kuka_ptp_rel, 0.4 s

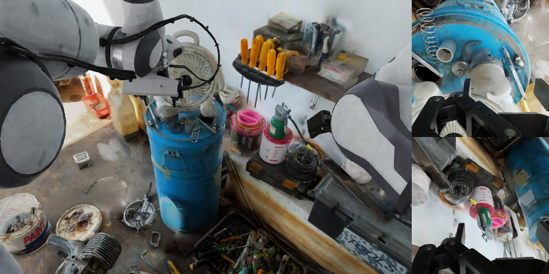R joints -2 -63 -9 -161 -2 127 -9, 351 -300 739, 49 3 -87, -2 100 2, 88. L joints -7 2 -8 -118 3 134 -12, 603 105 642, 25 -4 -97, 8 100 -2, 79. Camera -110 5 1150, 74 -4 -67, -3 -100 2

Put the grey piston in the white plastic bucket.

L: PTP_REL {A1 -0.56, A2 2.23, A3 -0.02, A4 2.34, A5 0.45, A6 -0.25, A7 -0.75}
L: GRIP(79.0)
